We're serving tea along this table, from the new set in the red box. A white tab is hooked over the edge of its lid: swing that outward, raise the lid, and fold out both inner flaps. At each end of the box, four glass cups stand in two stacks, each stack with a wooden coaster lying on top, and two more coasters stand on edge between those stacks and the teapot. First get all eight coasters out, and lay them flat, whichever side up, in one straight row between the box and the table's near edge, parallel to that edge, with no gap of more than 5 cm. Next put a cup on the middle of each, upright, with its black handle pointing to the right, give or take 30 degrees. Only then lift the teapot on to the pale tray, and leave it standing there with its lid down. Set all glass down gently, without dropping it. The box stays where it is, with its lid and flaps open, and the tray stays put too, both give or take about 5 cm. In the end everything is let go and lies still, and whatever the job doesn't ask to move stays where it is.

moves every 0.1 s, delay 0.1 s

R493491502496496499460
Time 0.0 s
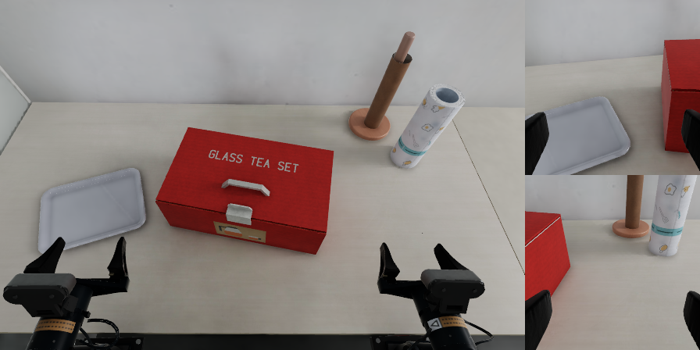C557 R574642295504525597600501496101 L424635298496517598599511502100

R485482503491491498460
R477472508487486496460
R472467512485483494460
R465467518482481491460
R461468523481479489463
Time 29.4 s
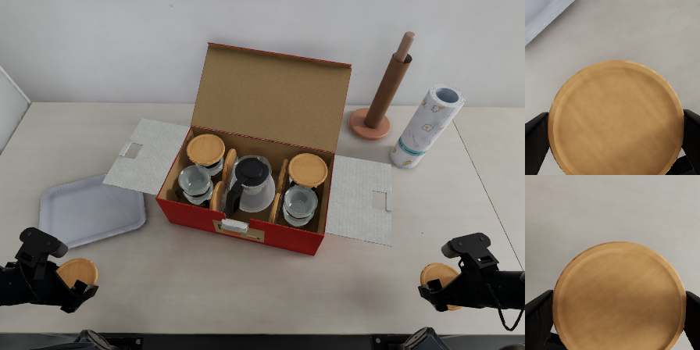C557 R597664282491596526598503521094 L405665288513595529591499460094

R513541496502501498500 L491538495501497501500
R506528499 L496527499
R501520499 L499518500
R500510499 L499509500
R499505499 L500505499
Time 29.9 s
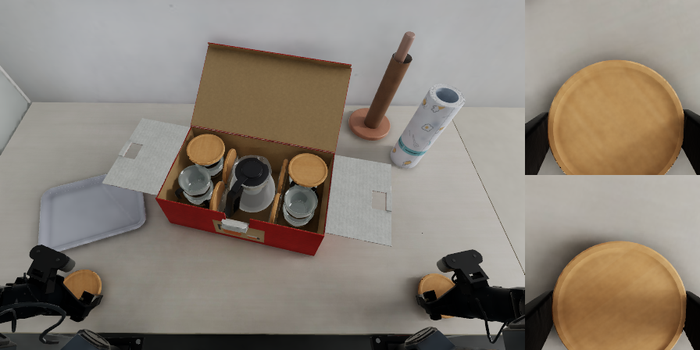C557 R602680281494596529598500518094 L401680286510594531593502464094

R499502499 L501502499
R498502498 L502501499
R498502498 L502501499
R498501498 L502501499
R498501499 L502501499
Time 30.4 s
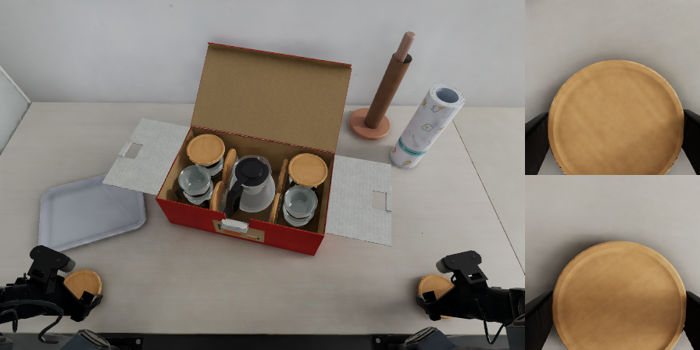C557 R603681280494595529598500518094 L400681286510594532593502464094

R498501499 L502501499
hold
hold
hold
hold
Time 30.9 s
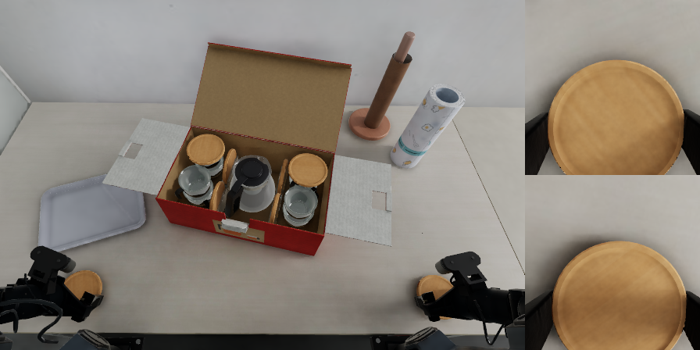C557 R602682280494595529598501519094 L400681286510594531593502465094

R500500500500500500514 L501500500500500500514
R500500500500500500507 L500500500500500500507
R500500500500500500505 L500500500500500500505
hold
hold
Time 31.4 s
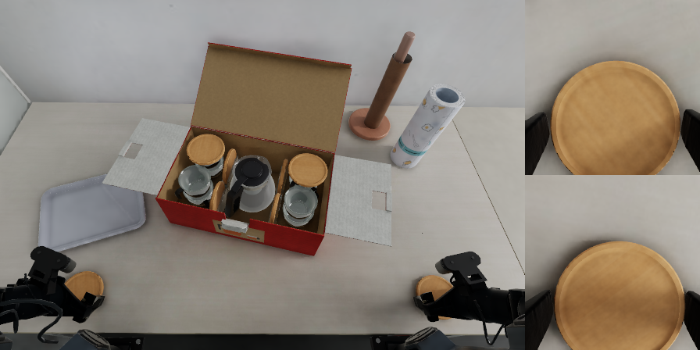C557 R602682280494595529598501519099 L401681286510594531594501465099

hold
R499486501 L501486501
R498472502 L503472503500501500500
R489453510500497501500 L511455514502505501500
R481440517499493502500 L520446524504510502500
R473432521499491502500 L528439532505513502500
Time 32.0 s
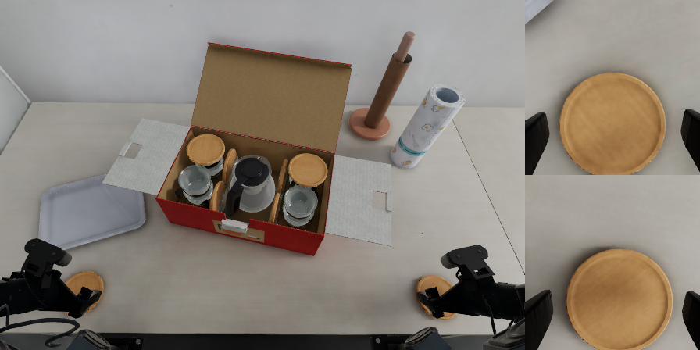C557 R601672282494595530598500520099 L403672288511594533593503462099

R470429522498492503500 L531436535506514502500
R465433526500492501500 L534440539505514502500
R460438530502493499500 L537444543505514502500
R452454538500494500500 L542458549503513502500
R447468544497494501500 L545470554502513502500
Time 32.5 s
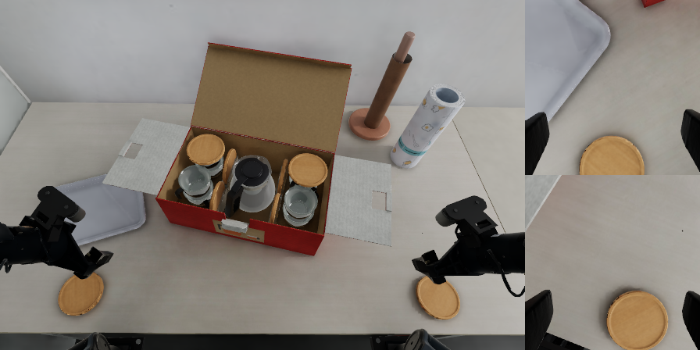C557 R589648293488595529594501533099 L415650303516592537583507445099

R444482548496495501500 L548484558500512501500
R443491551497496500500 L548491562500512501500
R442496553498497499500 L548493565502511501500
R443495557501497498500 L548494566503512501500
R442495558502497498500 L549493566504512501500
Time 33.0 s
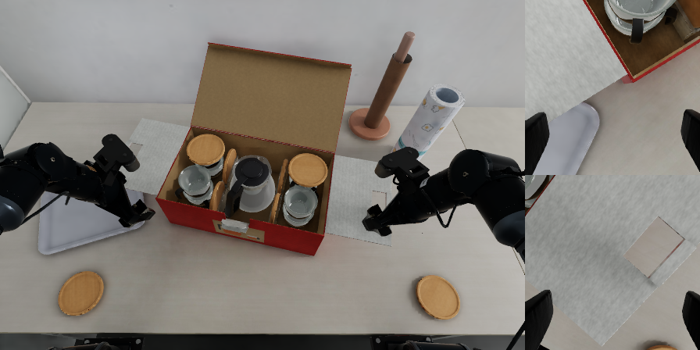C557 R563641314484596521590506544099 L438644328524593529569505428099

R442495558503497499500 L550492566504512501500
R442496557504497499500 L550490565505513501500
R442497557505497498500 L550490562505513500500
R452497547505497498500 L542491549504511500500
R462497537505498499500 L533492538503509500500
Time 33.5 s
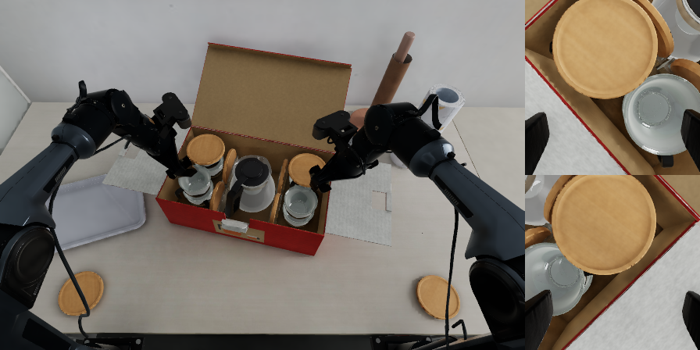C557 R539642338484597521587504549099 L459644354530591528555507417099

R479496521503499499500 L519493522502506500500
R492495510 L509493510502503501500
R498494503 L504494503
R499494501 L503493502
R499494501 L502494502
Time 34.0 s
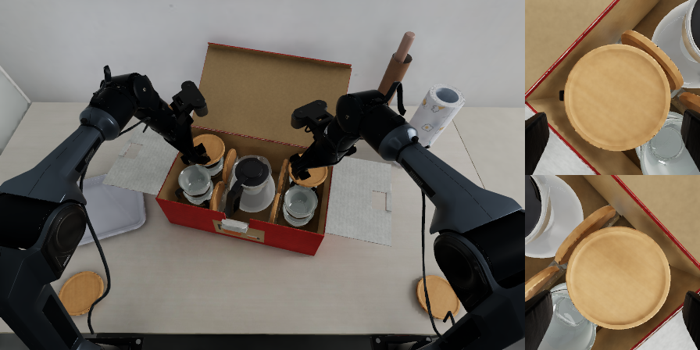C557 R532643345485596522586502551099 L465644361531591526550507414099

R499494501 L502494502
R499495501 L502495502
R500496501 L501496501
R500498500 L500497501
hold
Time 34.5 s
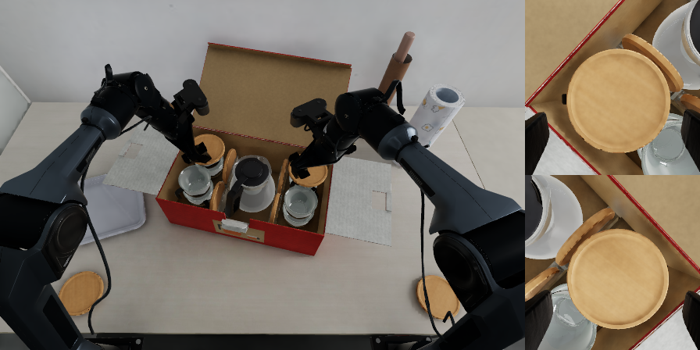C557 R532642345485596523586501551099 L465643362531591527549509413099

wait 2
R499506502 L503504501
R498514504 L507510502
R498517505 L508514504
R497520505 L507517505
R497520505 L505520506
R497519505 L504520506
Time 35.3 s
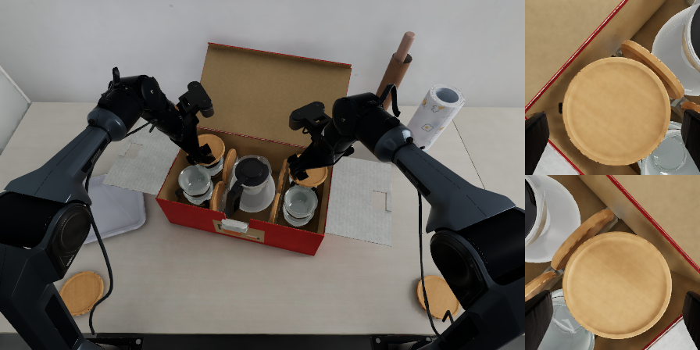C557 R532645346486596523586501550099 L467644362531591528549510413099

R497519505 L504519506
R497518505 L505519505
R498514504 L504514503
R498510503 L502510502
R499507502 L501507501
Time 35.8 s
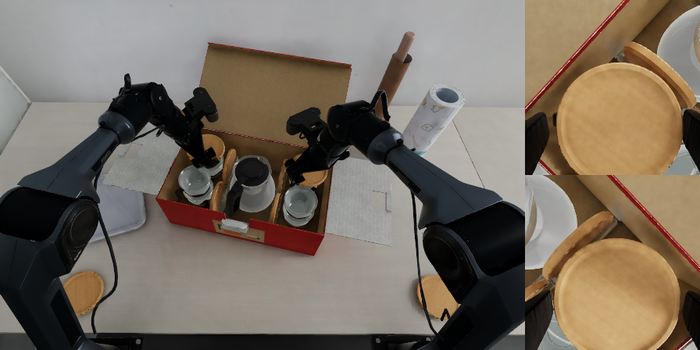C557 R531651347486596523586501550099 L469650364531591528549510413099

R499505501 L500507501
R499505501 L500506501
R499505501 L501506501
R499505501 L501506500
R499503500 L500504500
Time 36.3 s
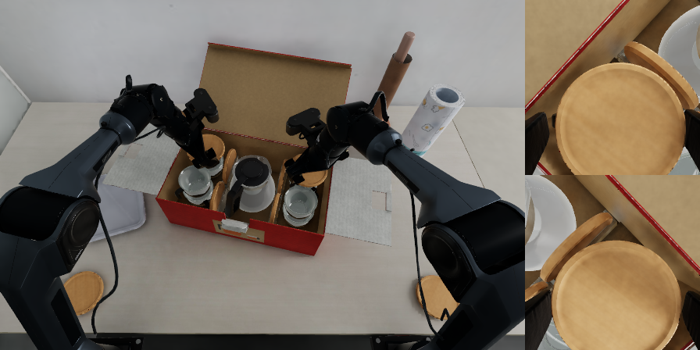C557 R531651348486596523586501550099 L469651364531591528549510413099

hold
hold
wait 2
R500500500500500500495 L501499500500500499495
R500500500500500500495 L501499500500500499495
R500500500500500500490 L500500500500500500490
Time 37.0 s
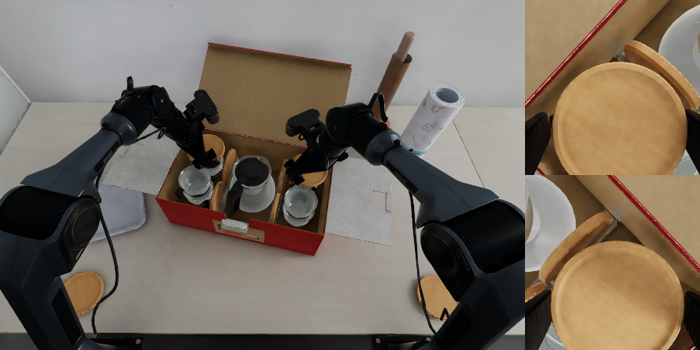C557 R531652348486596523586501550096 L469652364531591528550509414096

R500500500500500500490 L499500500500500500490
R500500500500500500490 L499500500500500500490
R500500500500500500495 L499500500500500500495
R500500500500500500495 L499501499499500500494
R500500500500500500495
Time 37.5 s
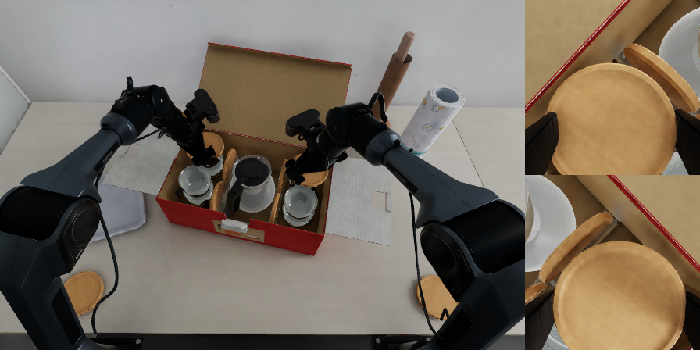C557 R531652348486596523586501550093 L469651364531591528550510414084

R500500500500500500505
hold
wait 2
R500483500502500501500 L500489499
R500466500504500502500 L500478498
R500442501510499504500 L496476491499493500500
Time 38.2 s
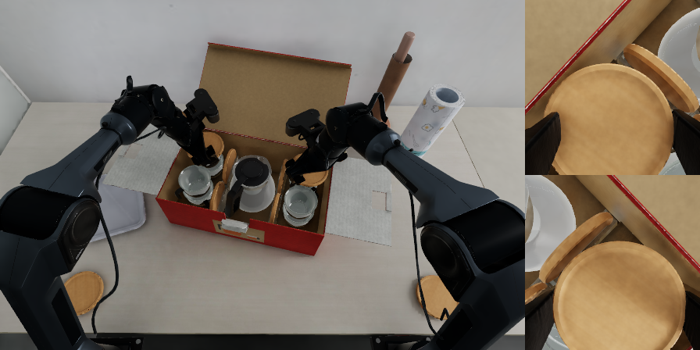C557 R531651348486596524586501550093 L470650364532591527549509413081

R500422501515498506500 L491478484498486501500
R515435480512498505500 L483484473496475502500
R529455459507498504500 L479490463494469502500
R541480442500499501500 L475494454493463502500
R545494434496499499500 L473495451495461503500
